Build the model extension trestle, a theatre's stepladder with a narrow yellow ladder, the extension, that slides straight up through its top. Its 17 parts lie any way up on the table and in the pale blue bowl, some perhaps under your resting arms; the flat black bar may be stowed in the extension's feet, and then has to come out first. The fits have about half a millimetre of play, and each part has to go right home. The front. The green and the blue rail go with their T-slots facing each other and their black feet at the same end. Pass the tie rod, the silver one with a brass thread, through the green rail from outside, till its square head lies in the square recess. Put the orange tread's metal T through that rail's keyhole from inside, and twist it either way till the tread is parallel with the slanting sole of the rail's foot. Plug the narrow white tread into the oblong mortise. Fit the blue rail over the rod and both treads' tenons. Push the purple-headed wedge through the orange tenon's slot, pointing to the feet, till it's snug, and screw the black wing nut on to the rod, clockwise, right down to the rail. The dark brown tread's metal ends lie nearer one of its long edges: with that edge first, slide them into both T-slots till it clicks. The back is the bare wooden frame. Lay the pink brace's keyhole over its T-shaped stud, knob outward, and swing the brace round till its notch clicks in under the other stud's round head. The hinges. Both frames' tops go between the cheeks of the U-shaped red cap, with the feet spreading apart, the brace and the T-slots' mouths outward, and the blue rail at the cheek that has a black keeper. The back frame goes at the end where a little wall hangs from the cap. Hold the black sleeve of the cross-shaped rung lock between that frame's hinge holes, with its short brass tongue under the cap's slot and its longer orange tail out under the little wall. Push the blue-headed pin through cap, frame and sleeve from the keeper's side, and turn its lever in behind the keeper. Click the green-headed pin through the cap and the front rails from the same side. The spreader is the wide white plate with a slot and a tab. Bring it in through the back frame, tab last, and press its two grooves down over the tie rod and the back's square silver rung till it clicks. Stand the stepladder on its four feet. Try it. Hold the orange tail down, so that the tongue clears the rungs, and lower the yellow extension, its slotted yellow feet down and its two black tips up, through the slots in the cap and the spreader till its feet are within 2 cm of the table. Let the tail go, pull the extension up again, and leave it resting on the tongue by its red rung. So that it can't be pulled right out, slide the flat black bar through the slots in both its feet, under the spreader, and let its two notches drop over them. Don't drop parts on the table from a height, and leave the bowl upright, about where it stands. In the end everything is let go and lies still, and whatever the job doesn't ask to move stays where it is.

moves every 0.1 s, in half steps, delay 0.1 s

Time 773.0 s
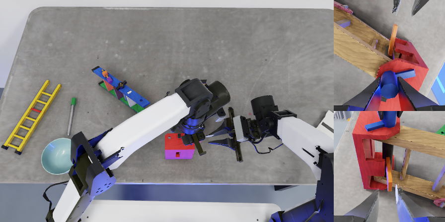C566 R530689309415552494493499600017 L512676308500600501503501400016

L502504499498630501490
L502504499498628501490
L501502498498628501490
L501502498498630501490
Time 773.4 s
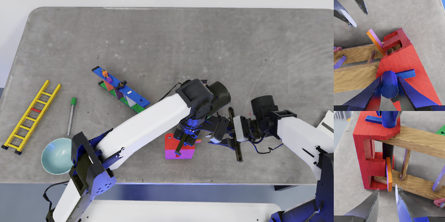C566 R530689309415552494493499600017 L512676309500600501438501421016

L501504498498630501490
L501504498498584499490
L501504498498538499490
L501502498498510499490
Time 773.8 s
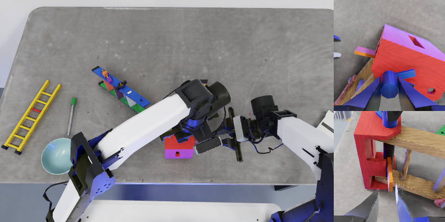C566 R530689309415552494493499600017 L513676309500600501406501466016

L501502498
L501504498
L501502498
L501502498
L501504498
L501504498
L501502498
L501504498
L501502498
L501502498
L501504498
L501504498
L501502498
L501502498
L501504498
L501502498
L501502498
L501502498
L501502498
L501502498
L501502498
L501504498
L499502498498514501490
L499502498498528501490
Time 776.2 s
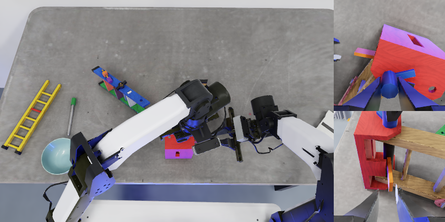C566 R530689309415552494493499600017 L513676309500600501405501469016

L499502498498538501490
L499502498498540501490
L499502498498540501490
L499502498498540501490
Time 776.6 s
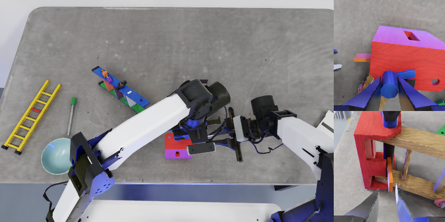C566 R530689309415552494493499600017 L513676309500600501400500495016

L499502498498542501490
L499504498498542501490
L499504498498540501490
L499504498498540501490
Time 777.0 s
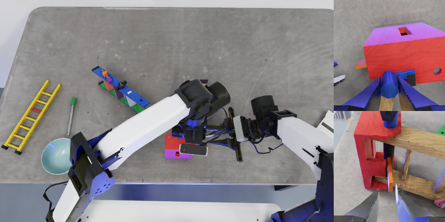C566 R530689309415552494493499600017 L513676309500600501402500520016

L499504498498526501490
L499504498498512501490
hold
L499502498
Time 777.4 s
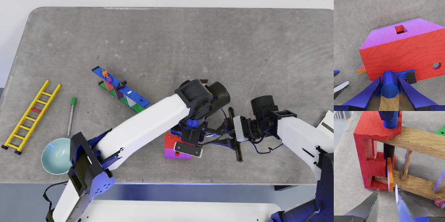C566 R530689309415552494493499600017 L513676310500600501404500528016

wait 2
L499502498
L499502498
L498502499
L499502498
hold
L499500498
hold
L499500498498500501514
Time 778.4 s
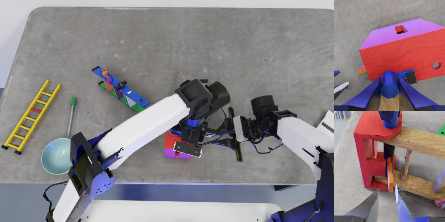C566 R530689309415552494493499600017 L513676310500600500404500529016

L499500498498500501514
L499500496500500500511
L501494498
L501492498
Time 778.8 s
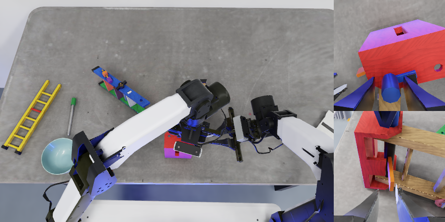C566 R530689309415552494493499600017 L513678310499600500404499529028

L499492498
L499492498
L496462501501496498500
L493434504501490498500
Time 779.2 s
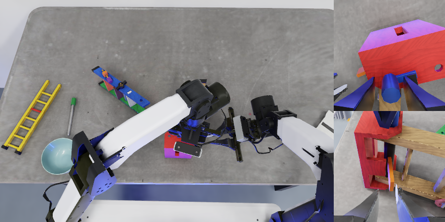C566 R530689309415552494493499600017 L513674310500600500404500528028

L477440521502470493500
L462466534502452491500
L455484546503440487500
L459486547505438482500
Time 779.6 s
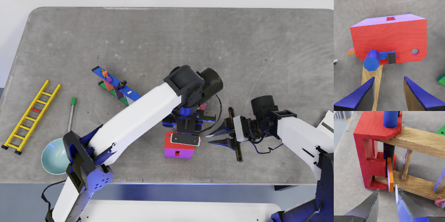C566 R530689309415552494493499600017 L506669316502600502400502505028

L460490542505438480500
L459490540505438480500
L455494539504438478500
L454496538504438478500
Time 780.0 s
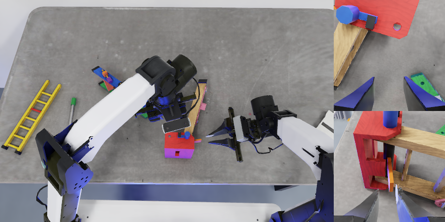C566 R530689309415552494493499600017 L495670324510599507406511467028

L451496534506438478500
L450496530506440478500
L450496528506440478500
L450498528506440476500
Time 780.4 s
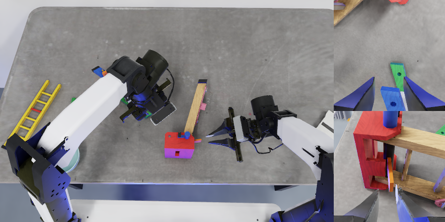C566 R530689309415552494493499600017 L483671329515598513427520435028

L448500523506440476500
L446500521506440476500
L447502519508440475500
L445502517507440473500
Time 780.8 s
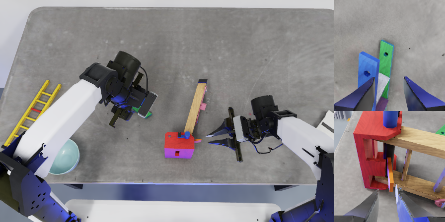C566 R530689309415552494493499600017 L469675332519596523463528411028

L446502515509440473500
L446502513509440473500
L447502511509440473500
L444502509511442472500
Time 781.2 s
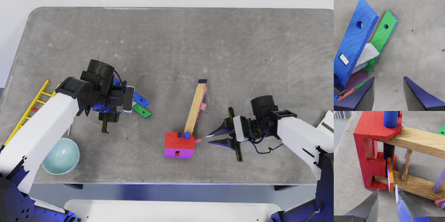C566 R530689309415552494493499600017 L456679332520592533503533406028

L446504507511442472500
L446504507513442472500
L448504506512442470500
L447504504514444469500
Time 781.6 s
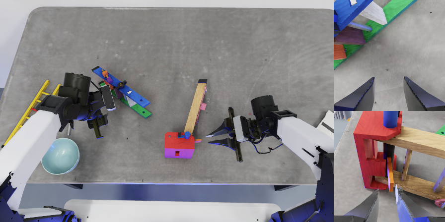C566 R530689309415552494493499600017 L443683331519588543541533415028

L447504504514444469500
L447504504515444471500
L449502504517444470500
L449502502519444470500
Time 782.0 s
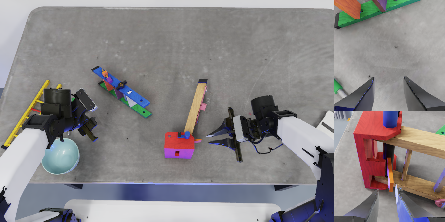C566 R530689309415552494493499600017 L432688328514583553573527437028

L447502504521444469500
L447504504521446469500
L446504509522446469500
L447502513522446469500
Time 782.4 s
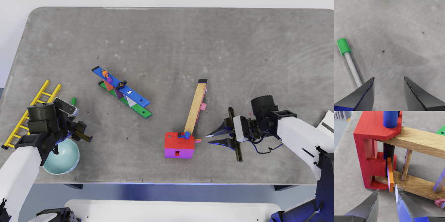C566 R530689309415552494493499600017 L421693326507578563594516469028

L445508526525448470500
L444514536525450470500
L460516549521466480500
L479512558520480488500
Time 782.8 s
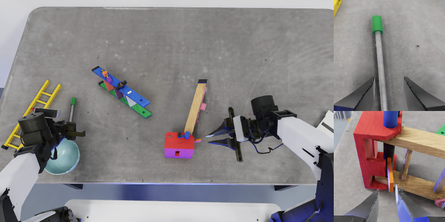C566 R530689309415552494493499600017 L413700330500573569600503497028

L491498544515492496500
L495482528512496499500
L497474519511498501500
L498478515511498501500
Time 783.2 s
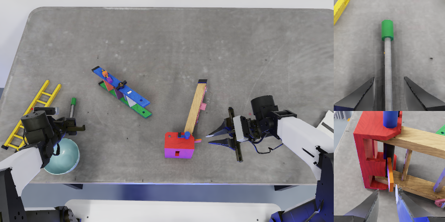C566 R530689309415552494493499600017 L412702333500571570600501499028

L497480513509498502500
L497480513509498502500
L499482513509498502500
L499482513509500502500
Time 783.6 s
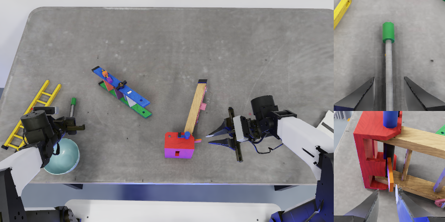C566 R530689309415552494493499600017 L412701333500571571600501499028

L499480513509500502500
L499482511509500502500
L499482511508498500500
L499482511508498500500
L499482511508500500500
L499482511507500502500
L499482511507500502500
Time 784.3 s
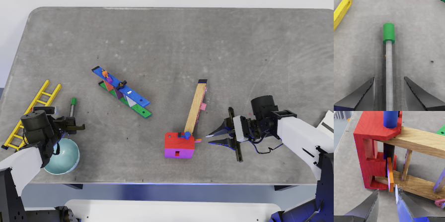C566 R530689309415552494493499600017 L412701333500571571600501499028

L501482510508500500500
L499480513509500502500
L499480513509500502500
L499480513509500502500
L499480513509500502500
L499480513509500502500
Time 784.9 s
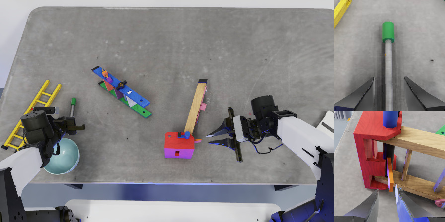C566 R530689309415552494493499600017 L412701334500570571600501499029

L499484511506498500500
L500490506
L499494504
L499496502
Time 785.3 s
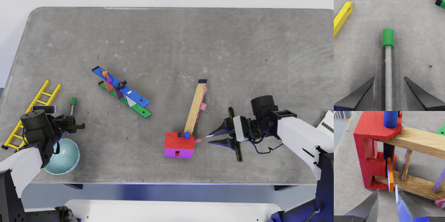C566 R530689309415552494493499600017 L412700334499569572600501499029

L499496502
L497506519
L498516530504500501500
L497514528
L496508524
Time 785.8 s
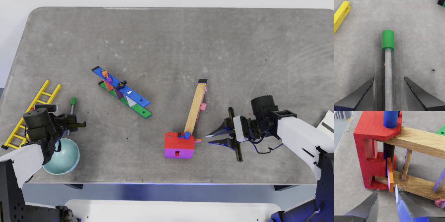C566 R530689309415552494493499600017 L412703337500569573600501499029

L496508524
L498510521
L499508519
L498504515
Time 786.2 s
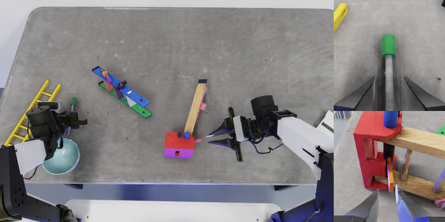C566 R530689309415552494493499600017 L412705341500568573600502499029

L498504515
L498506515
L498508515
L499504511
